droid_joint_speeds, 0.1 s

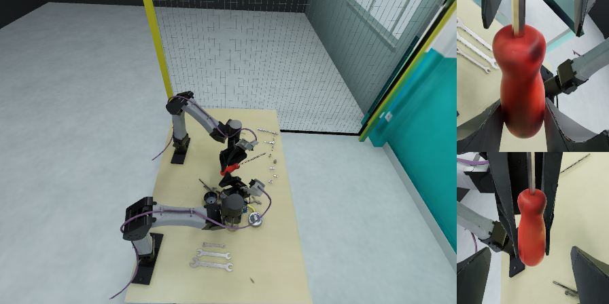R joints 16 98 70 27 -70 44, 349 -36 284, 7 100 -1, 70 -6 -72, 67. L joints -20 96 59 32 67 -43, 315 21 246, 6 -100 -3, -68 -6 73, 32. Camera 371 -534 1057, -6 63 -77, 100 10 1

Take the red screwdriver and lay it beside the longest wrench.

[-0.01, 0.02, 0.04, 0.02, -0.01, 0.01, 0.22, 0.02, 0.00, 0.01, -0.06, 0.01, 0.02, 1.00]
